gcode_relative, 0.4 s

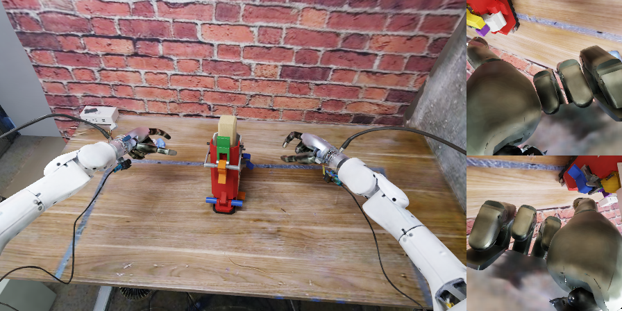R 710 -146 172, 20 77 -60, -98 17 -11, 35, tips -2 -138 246, 0 -182 248, 12 -136 156, 36 -137 150, 50 -146 133. L 707 231 164, 12 -74 -66, 88 39 -28, 94, tips -54 120 230, -54 229 225, -16 150 130, 6 152 125, 21 163 111. Camera 35 -25 880, 68 4 -74, 7 -100 0

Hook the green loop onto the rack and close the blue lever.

M2
